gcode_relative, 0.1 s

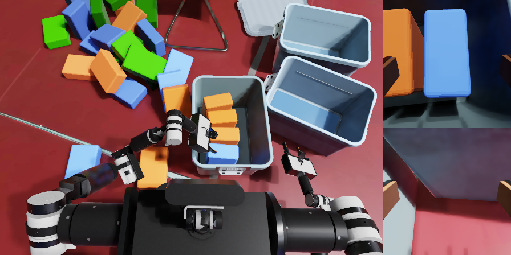R 404 -456 196, 93 3 -36, -10 -93 -35, 74. L 364 -66 329, -4 -57 -82, -100 7 0, 74. Camera -44 30 1406, 41 1 -91, 3 -100 0

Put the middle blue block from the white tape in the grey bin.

M2
